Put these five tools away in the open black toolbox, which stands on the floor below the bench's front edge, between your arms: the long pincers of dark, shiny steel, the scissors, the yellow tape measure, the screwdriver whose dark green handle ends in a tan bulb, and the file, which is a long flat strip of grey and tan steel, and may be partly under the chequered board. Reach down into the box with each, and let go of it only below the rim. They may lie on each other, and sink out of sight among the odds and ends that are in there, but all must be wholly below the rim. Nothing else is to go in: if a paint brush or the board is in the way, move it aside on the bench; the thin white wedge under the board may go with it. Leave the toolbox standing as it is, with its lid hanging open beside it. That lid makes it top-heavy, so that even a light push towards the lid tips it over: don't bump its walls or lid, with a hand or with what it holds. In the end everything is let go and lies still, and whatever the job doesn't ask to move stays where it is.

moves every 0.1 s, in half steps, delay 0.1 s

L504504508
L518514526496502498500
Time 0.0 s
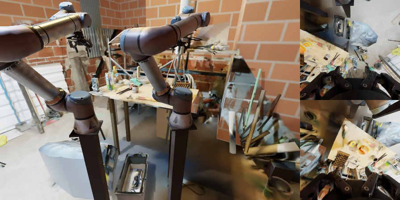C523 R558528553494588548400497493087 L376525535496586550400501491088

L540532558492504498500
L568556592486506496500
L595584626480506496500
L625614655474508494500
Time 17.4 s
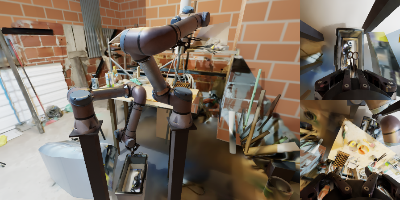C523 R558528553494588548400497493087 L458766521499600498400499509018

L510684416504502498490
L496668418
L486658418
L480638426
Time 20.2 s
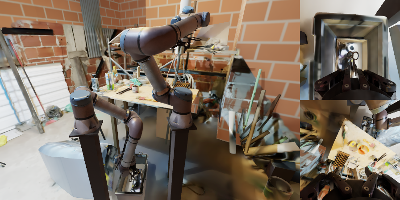C523 R558528553494588548400497493087 L456817503500600500400500509018

L500550496
L500550498
L500550498
L498540498
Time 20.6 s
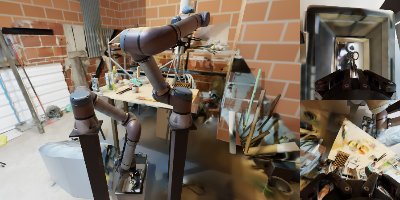C523 R558528553494588548400497493087 L456823503500600500400500509018

L498538498
L498540498
L498544498
L500546498
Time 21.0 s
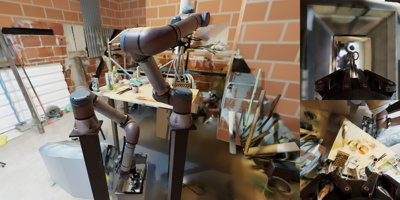C523 R558528553494588548400497493087 L456828503500600500400500509018

L500548498
L500548498
L500550498
L498550498
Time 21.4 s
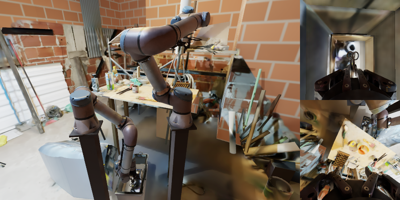C523 R558528553494588548400497493087 L456834502500600500400500509018

L498540498
L498540498
L500540498
L500544498
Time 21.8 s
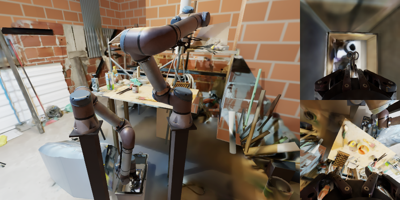C523 R558528553494588548400497493087 L456839502500600500400500509018

L500546498
L500548498
L500548498
L500550498
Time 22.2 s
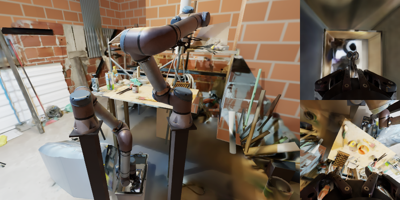C523 R558528553494588548400497493087 L456844502500600500400500509018

L500550498
L498540498
L498530498
L498522500
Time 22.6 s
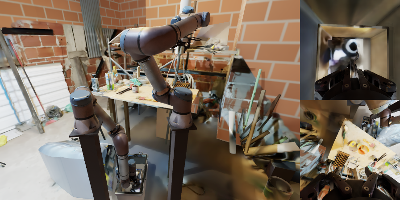C523 R558528553494588548400497493087 L456850502500600500400500509018

L500514500
L500508500
hold
hold
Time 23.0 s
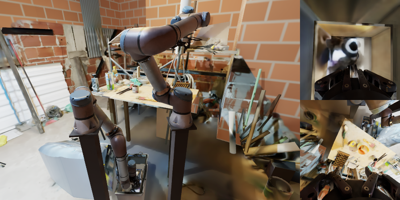C523 R558528553494588548400497493087 L456851502500600500400500509018

L498500500500500500528
L498500498500500500528
L498500498500500500528
L500500498500500500528
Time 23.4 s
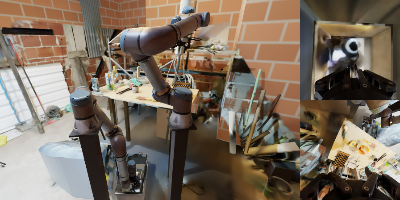C523 R558528553494588548400497493087 L456851502500600500400500509020

L500500500500500500525
L500500500500500500510
hold
hold
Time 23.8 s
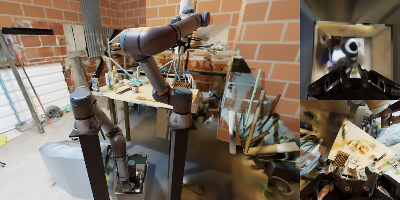C523 R558528553494588548400497493087 L456851502500600499400500509046

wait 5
L500452500
L500406500
L504360502
L506328502
L504358502
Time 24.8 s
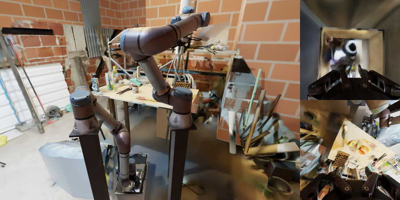C523 R558528553494588548400497493087 L456838502500600499400500509046

L502348502
L502342502
L500328504502500500540
L498316508502500500540
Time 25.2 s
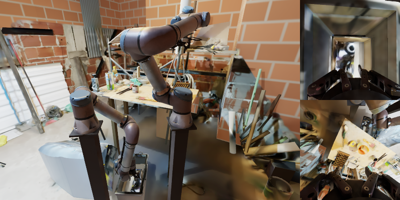C523 R558528553494588548400497493087 L456822502500600499400500510046

L498354508502500500540
L490352514500500500540
L482348522500500500534
L476334528500500500519
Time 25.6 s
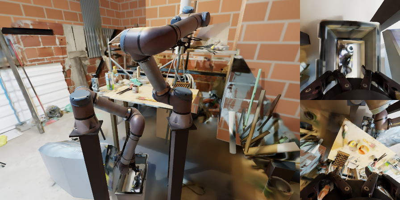C523 R558528553494588548400497493087 L455804503499600500400499510084

L472322532
L478360526
L476356528
L474352530
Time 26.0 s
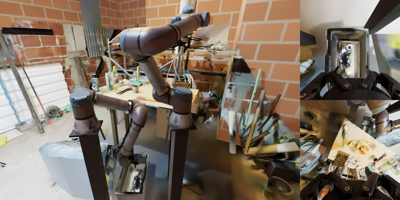C523 R558528553494588548400497493087 L452785506499600500400499510088

L468338536
L464324540
L472362532
L470358532
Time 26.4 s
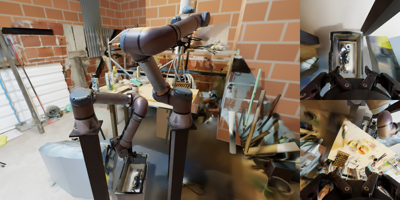C523 R558528553494588548400497493087 L447764511499600500400499510088

L468354534
L462340540
L458328544
L466364534
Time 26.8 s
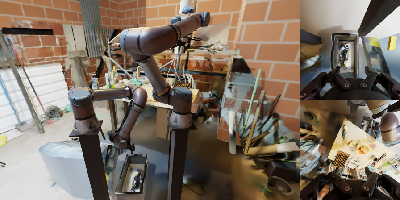C523 R558528553494588548400497493087 L443746515499600500400499510088

L464362536
L464356536
L460342540
L456328544
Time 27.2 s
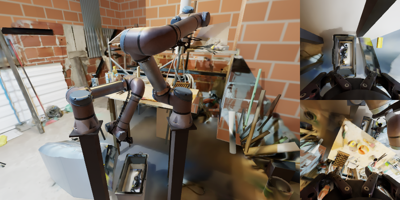C523 R558528553494588548400497493087 L440731519500600500400500510088

L464366534
L464362534
L462356534
L458342538
